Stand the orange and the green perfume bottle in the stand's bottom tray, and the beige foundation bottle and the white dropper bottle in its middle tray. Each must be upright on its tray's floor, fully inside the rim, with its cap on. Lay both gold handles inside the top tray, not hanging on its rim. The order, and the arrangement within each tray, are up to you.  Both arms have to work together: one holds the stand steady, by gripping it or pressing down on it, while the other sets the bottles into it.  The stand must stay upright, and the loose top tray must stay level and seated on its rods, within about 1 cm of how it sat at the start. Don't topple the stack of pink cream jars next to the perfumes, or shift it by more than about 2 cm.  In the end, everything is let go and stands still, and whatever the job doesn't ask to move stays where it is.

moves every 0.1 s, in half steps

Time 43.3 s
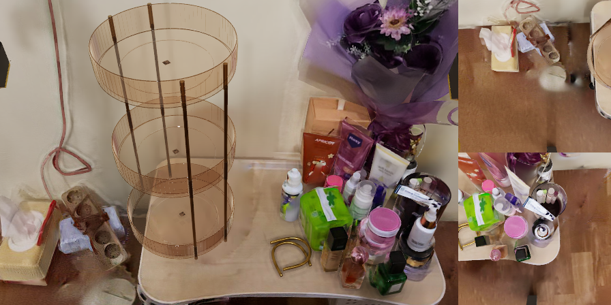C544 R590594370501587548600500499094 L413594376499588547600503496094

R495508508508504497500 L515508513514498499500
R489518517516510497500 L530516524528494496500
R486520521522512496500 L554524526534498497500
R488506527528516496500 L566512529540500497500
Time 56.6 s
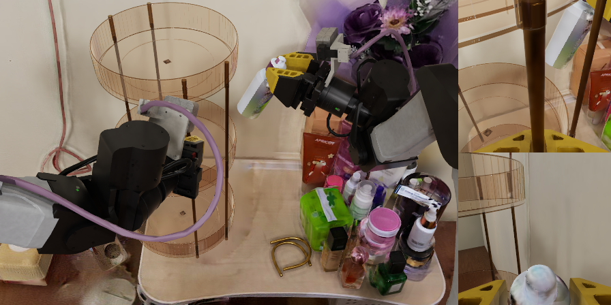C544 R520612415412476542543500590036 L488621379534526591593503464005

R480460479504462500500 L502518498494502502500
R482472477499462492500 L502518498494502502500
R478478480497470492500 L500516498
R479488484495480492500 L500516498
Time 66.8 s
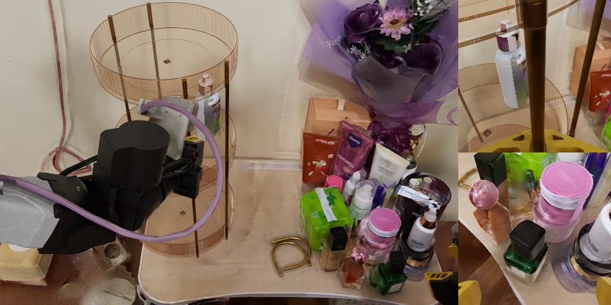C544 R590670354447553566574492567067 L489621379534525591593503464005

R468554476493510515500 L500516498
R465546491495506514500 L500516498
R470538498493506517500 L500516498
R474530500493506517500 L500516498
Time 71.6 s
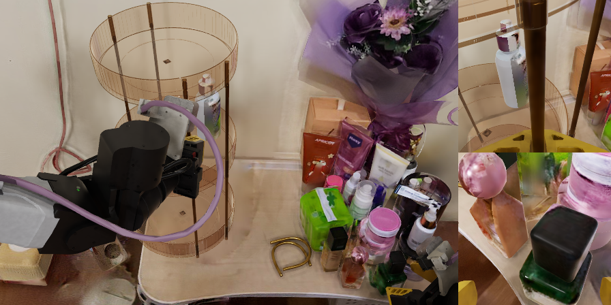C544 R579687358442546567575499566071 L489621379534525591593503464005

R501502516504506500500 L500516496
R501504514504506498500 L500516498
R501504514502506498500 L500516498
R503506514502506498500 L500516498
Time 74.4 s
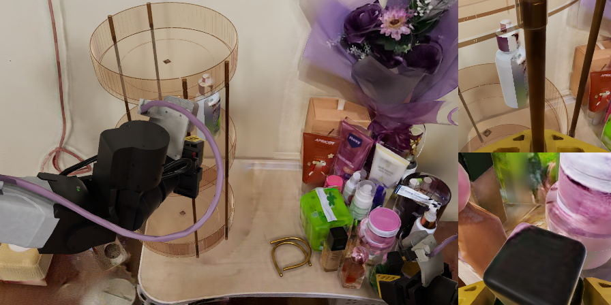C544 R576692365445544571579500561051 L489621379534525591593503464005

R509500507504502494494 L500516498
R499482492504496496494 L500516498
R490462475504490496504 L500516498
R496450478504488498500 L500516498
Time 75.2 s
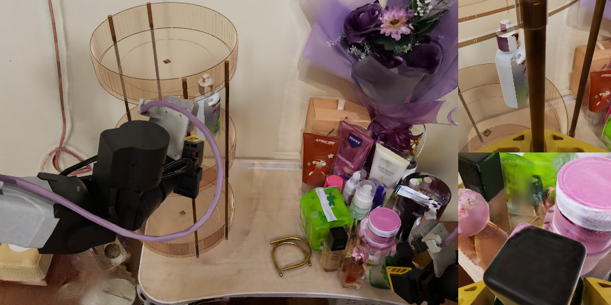C544 R578682364442546568574495567051 L489621379534525591593503464005

R480450475497480508500 L500516496
R476442478497478508500 L500516498
R474438480496476506500 L500516498
R471426482494474504500 L500516498
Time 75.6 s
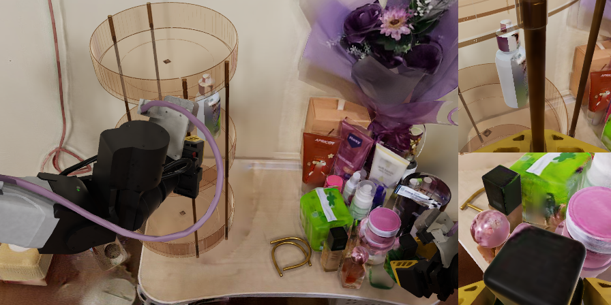C544 R577674363437547561567495574051 L489621379534525591593503464005

R469416482492474503500 L500516498
R452408502490476505500 L500516498
R441406519490480507500 L500516498
R432434533491484509500 L500516498
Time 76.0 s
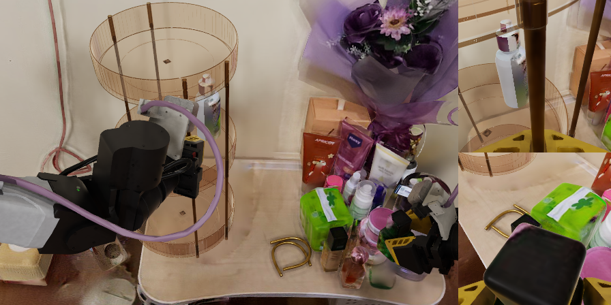C544 R570661366429548552555493583051 L489621379534525591593503464005

R437458547491492511500 L500516498
R442476559495496510500 L500516498
R464480557498502506500 L500516496
R465480565506502506500 L500516498
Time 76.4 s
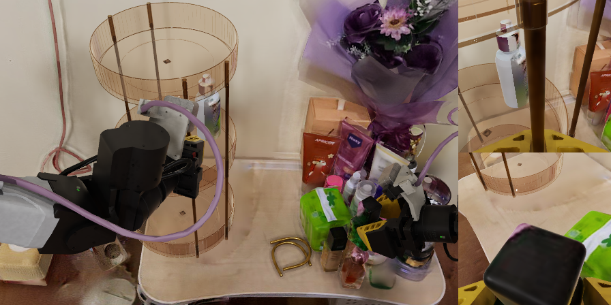C544 R559659370423547543550502587051 L489621379534525591593503464005

R455480570511500507500 L500516498
R442480577515498507500 L500516498
R457478566514500505500 L500516498
R457474572519500507500 L500516498
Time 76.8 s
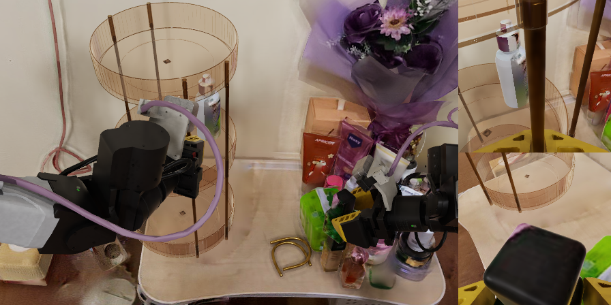C544 R550660375419544539546505589051 L489621379534525591593503464005

R452476574521498508500 L500516498
R436482579521496510500 L500516498
R451478564521496508500 L500516498
R451478566523496510500 L500516498
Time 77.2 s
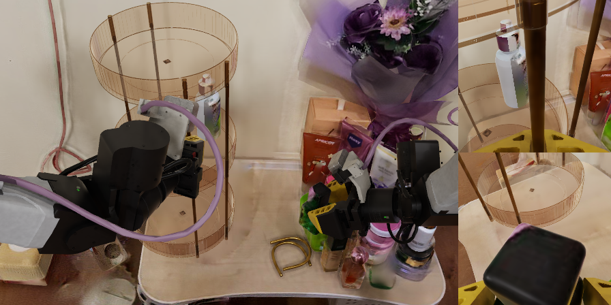C544 R540663381416540536541506591051 L489621379534525591593503464005

R445480568525494512500 L500516498
R433490571523492514500 L500516498
R446486556521492510500 L500516496
R446482556523492512500 L500516498
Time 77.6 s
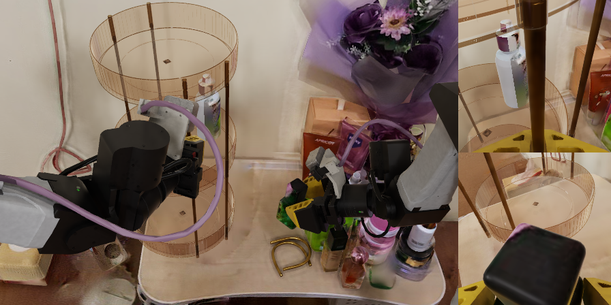C544 R531666386412536531536506593051 L489621379534525591593503464005

R444480558525490514500 L500516498
R440486559523488514500 L500516498
R441486547519486515500 L500516498
R462476533519490513500 L500516498
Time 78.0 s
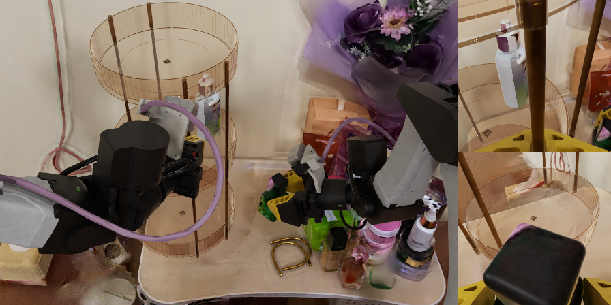C544 R523669393409531528531504595051 L489621379534525591593503464005

R470470530519492511500 L500516498
R472472526517492511500 L500516498
R468476529515492509500 L500516498
R470478524515492509500 L500516498
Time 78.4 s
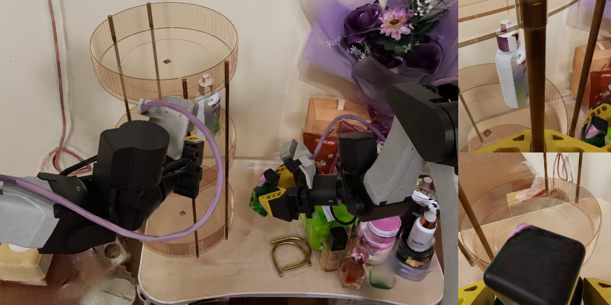C544 R519669395408528526528503596051 L489621379534525591593503464005

R474478522513494509500 L500516498
R477478520513494509500 L500516496
R478478522513494509500 L500516498
R478478522515494509500 L500516498
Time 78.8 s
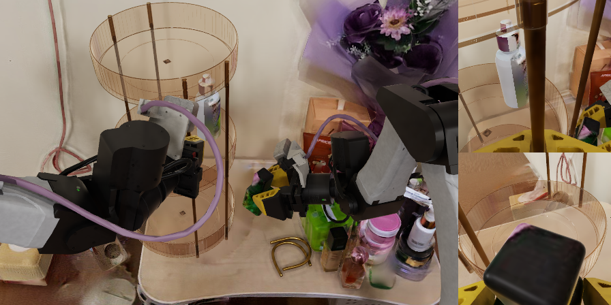C544 R516670397407527525526504596051 L489621379534525591593503464005

R479476520515494507500 L500516496
R485474517515494507500 L500516498
R491474515515496507500 L500516498
R493476513512498505500 L500516498
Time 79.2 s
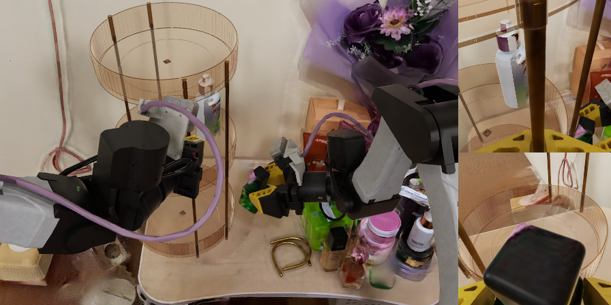C544 R515670397406525524525503597051 L489621379534525591593503464005

R495478512512498505500 L500516498
R495478512512498505500 L500516498
R495478512512498505500 L500516498
R495478512512498505500 L500516498
R495478512512498505500 L500516498
R495478512512498505500 L500516498
R495480510510498505500 L500516498
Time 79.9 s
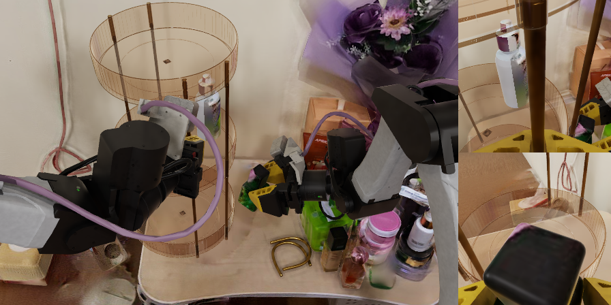C544 R514668398406524524525501597051 L489621379534525591593503464005

R497486508508498503500 L500516498
R498492504 L500516498
L500516498
L500516496
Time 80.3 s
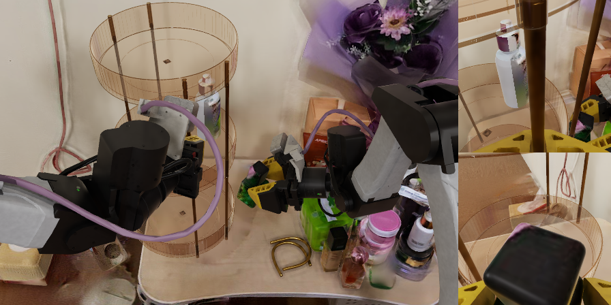C544 R514667399405522524524499597051 L489621379534525591593503464005

L500516498
R477490520503494508500 L500516498
R455480538505490516500 L500516498
R451478540505490518500 L500516498
R441484535504484522500 L500516498
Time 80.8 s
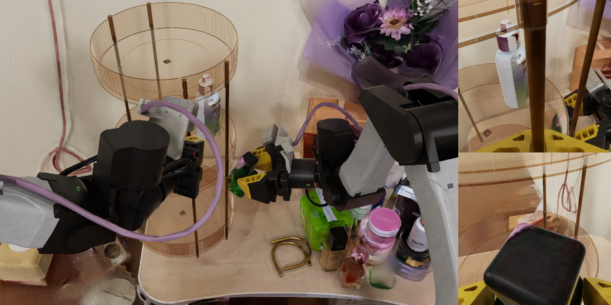C544 R508666405403515520520497598051 L489621379534525591593503464005

R436492533502480524500 L500516496
R446496530500482522500 L500516496
R458520525497486512500 L500516498
R466538525498490504500 L500516498
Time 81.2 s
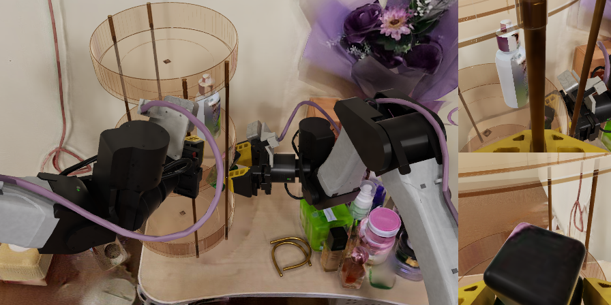C544 R499668410401506510510498599051 L489621379534525591593503464005

R474538524500494500500 L500516498
R480546526495502492500 L500516498
R482550525493506487500 L500516498
R482542529494508480500 L500516498
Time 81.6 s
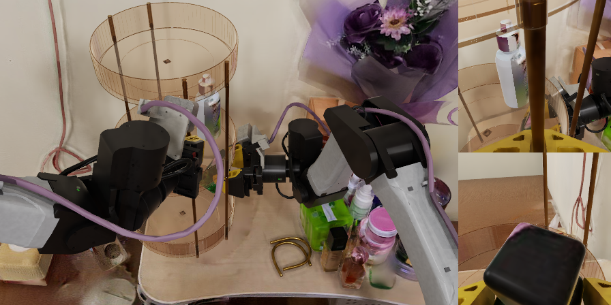C544 R495673414401507508508498600051 L489621379534525591593503464005

R482540531496510476500 L500516498
R486538527494512472500 L500516498
R488534525494510470500 L500516498
R494528521496510470500 L500516498
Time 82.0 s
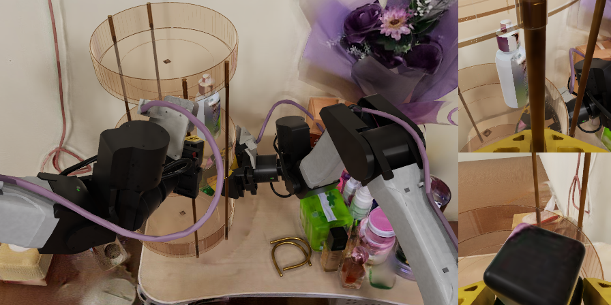C544 R493679416402518509509500600051 L489621379534525591593503464005

R497518518498508470500 L500516498
R501510514500506472500 L500516498
R499498514502504474500 L500516498
R503490508505502482500 L500516498
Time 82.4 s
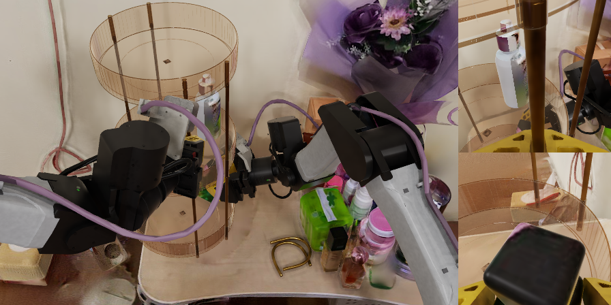C544 R492684416405529508509501600051 L489621379534525591593503464005

R504496498503500490500 L500516496
R506494498504502494500 L500516498
R506492498502502494500 L500516498
R506492498500502494514 L500516496
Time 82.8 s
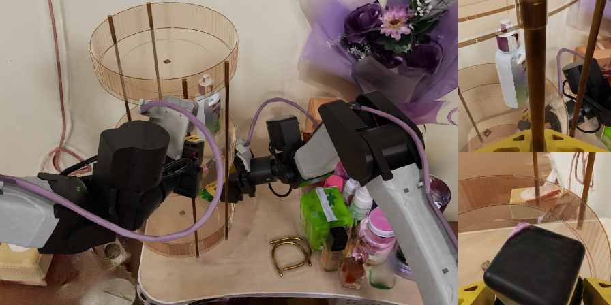C544 R492684416405530508508499600052 L489621379534525591593503464005

R504492498500502494514 L500516498
R504492500500504496510 L500516498
R504492500 L500516498
R504492500 L500516498
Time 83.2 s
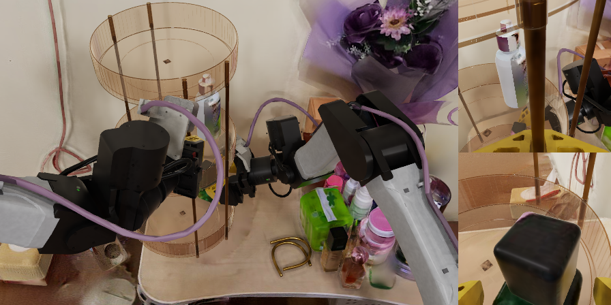C544 R492684416405530508508499600064 L489621379534525591593503464005

R504492500 L500516498
R523476506500508498500 L500516498
R539460515500512500500 L500516498
R559454513500524502500 L500516496
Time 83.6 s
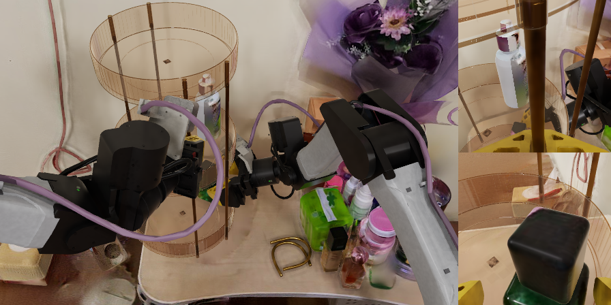C544 R494683415405530509509500600064 L489621379534525591593503464005

R573450516502534504500 L500516496
R585452505504544502500 L500516498
R585450503506548502500 L500516498
R567452505508542501500 L500516498
